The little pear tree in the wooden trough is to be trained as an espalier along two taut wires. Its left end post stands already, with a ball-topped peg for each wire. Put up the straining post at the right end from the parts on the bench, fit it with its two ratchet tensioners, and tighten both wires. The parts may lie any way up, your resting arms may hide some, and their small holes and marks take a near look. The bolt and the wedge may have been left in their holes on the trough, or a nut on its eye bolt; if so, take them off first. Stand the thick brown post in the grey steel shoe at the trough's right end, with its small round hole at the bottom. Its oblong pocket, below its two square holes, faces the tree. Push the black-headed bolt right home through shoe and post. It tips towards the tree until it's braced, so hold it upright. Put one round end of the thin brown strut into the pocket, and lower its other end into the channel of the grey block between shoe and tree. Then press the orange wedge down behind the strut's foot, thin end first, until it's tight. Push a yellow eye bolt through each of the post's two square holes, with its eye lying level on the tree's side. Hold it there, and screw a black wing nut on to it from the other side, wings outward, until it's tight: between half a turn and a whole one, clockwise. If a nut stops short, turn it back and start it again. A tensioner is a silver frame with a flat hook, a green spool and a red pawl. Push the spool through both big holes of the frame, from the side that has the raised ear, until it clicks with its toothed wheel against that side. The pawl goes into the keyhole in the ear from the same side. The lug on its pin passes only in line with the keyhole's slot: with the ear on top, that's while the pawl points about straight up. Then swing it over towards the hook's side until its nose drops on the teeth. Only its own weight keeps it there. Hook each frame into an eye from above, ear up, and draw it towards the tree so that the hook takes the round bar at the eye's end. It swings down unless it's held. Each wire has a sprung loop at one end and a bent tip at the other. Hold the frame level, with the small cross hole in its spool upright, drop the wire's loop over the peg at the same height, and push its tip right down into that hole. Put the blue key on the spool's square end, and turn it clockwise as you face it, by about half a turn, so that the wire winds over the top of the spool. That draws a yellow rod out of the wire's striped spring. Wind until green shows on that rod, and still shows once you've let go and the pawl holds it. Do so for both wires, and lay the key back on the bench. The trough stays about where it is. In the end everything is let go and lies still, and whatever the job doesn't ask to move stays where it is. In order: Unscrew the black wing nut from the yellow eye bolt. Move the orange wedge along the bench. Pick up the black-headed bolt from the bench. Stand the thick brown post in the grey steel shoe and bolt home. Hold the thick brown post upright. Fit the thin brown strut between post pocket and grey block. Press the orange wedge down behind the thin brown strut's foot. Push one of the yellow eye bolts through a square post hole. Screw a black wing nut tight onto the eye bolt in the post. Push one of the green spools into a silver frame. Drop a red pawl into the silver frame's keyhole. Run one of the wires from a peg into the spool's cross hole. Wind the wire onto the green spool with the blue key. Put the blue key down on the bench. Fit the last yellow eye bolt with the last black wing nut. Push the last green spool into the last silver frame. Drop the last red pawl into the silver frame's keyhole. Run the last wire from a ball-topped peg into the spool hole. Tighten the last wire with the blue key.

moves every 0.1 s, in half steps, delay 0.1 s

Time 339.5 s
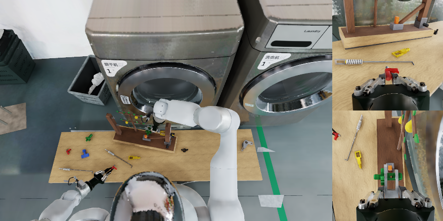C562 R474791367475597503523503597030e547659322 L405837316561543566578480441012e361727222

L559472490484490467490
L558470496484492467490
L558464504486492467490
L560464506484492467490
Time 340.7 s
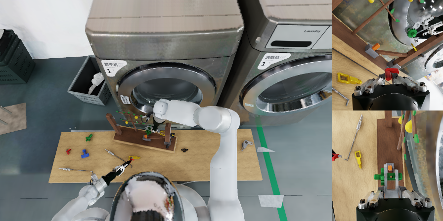C562 R474791367475597503523503597030e547659322 L438812326570521568549417475012e365733216

L560426558486492467490
L558426562486492469490
L554422566488492471490
L552424564488494471490
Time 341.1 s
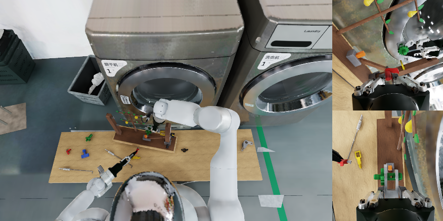C562 R474791367475597503523503597030e547659322 L450797340568512572527404490012e369738218

L544430559492494475490
L536438557493494480490e527536510
L529450548493496483490e525532510
L521452544497498488490
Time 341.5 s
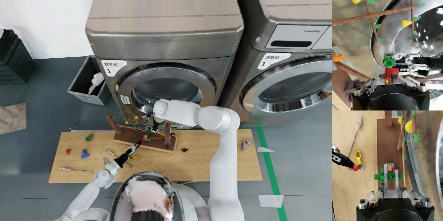C562 R474791367475597503523503597030e547659322 L457786351567507574512401498012e373744221

L516462535497498490490
L516468529497498492490
L513478521
L507482515500498496490
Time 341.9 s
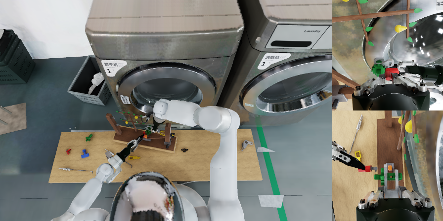C562 R474791367475597503523503597030e547659322 L460780357567505574507400501012e375747223

L504492506
L502496502
hold
hold
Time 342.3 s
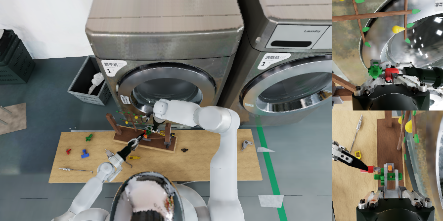C562 R474791367475597503523503597030e547659322 L461779358566504575506400501012e376748224

L500498504502498502490
L502496506504496504490
L504496506504496504490
L502498506502496504490
L502500504
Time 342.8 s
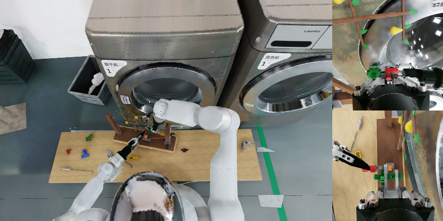C562 R474791367475597503523503597030e547659322 L461779359564505577508400499012e377748224

L504500504
L502500506
L501502508
L501502508
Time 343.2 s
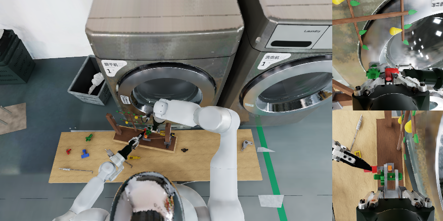C562 R474791367475597503523503597030e547659322 L461778360564505577509400499012e377749224

R498500496 L501502508
R496500494 L499504508
R496500494 L500500500
R495500492 L500500500
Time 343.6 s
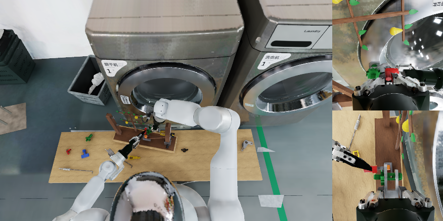C562 R474791368476597504523502597030e547659322 L462778361564505577509400499012e378749225

R495500492
R494500494
R494500494
R496500494 L500500504
R496500494 L499500508
R496500494 L499500510
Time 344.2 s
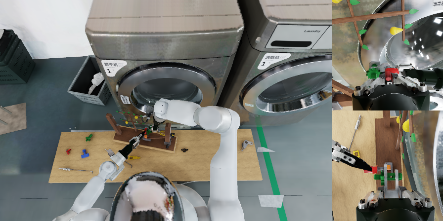C562 R474790367475597503523503597030e547659322 L462779361564506577509400500012e378749225

L501496510
R502502504 L503498508
R502502504 L504498506
L502498506
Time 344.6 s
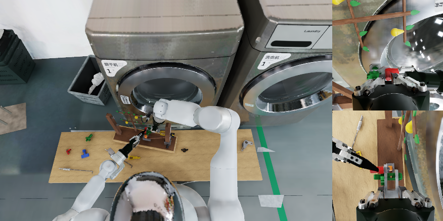C562 R474790367475597503523503597030e547659322 L462779362563506577509400500012e378750226

L501498508
L501498510
L501498510
R498500496 L501498508
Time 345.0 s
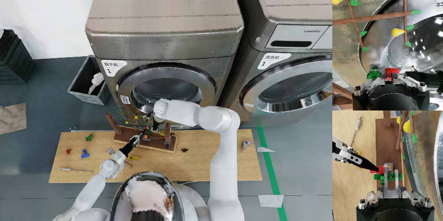C562 R474791368476597504523502597030e547659322 L462779364564505577509400500012e379750227

R496500494 L501496508
R497500492 L500496506
R495500492 L498496506
R495500492 L498496504
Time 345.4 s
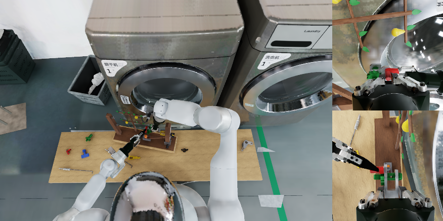C562 R474791368476597504523502597030e547659322 L463779364564506577509400500012e379751227

R495500492 L498496504
R495500492 L498496504
R495500492 L498496504
R495500492 L498496504
R495500492 L498498504
R495500492 L496500500
R495500492 L494504496498500500490
R495500492 L492508493
R496498496 L492506495
L494504498503498516490
